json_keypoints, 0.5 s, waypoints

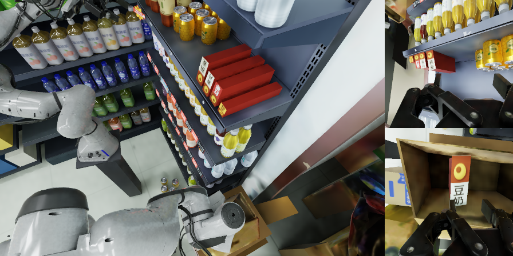R 475 -280 -399, -3 1 -100, 96 29 -2, 50. L 287 423 158, 77 -37 -52, 43 90 -1, 88. Camera 353 -344 545, 13 52 -85, 97 -24 0
{"right": {"points": [477.7, -281.1, -279.4, 441.0, -290.4, -398.5, 508.3, -270.0, -400.1]}, "left": {"points": [194.8, 467.2, 220.4, 310.4, 471.6, 157.6, 264.0, 373.9, 158.4]}}

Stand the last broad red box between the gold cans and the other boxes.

{"right": {"points": [470.3, -277.2, -291.2, 431.7, -288.9, -409.5, 498.8, -268.2, -412.6]}, "left": {"points": [194.7, 467.7, 219.9, 310.4, 471.6, 157.2, 263.5, 374.0, 158.1]}}
